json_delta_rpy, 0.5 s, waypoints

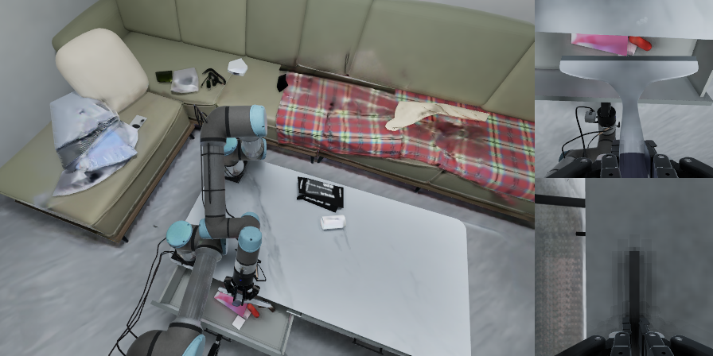R 276 -574 57, 0 100 -3, 1 3 100, 11. L 341 -403 400, 2 -59 -81, 100 4 0, 28. Camera 463 -425 1453, -16 46 -87, 94 33 0

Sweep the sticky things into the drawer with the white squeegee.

{"right": {"position": {"x": 0.0, "y": 0.2, "z": 0.0}, "grip": 0.00}, "left": {"position": {"x": 39.3, "y": 79.5, "z": -29.2}, "rotation": {"roll": 13.3, "pitch": 2.8, "yaw": 9.8}, "grip": 0.00}}
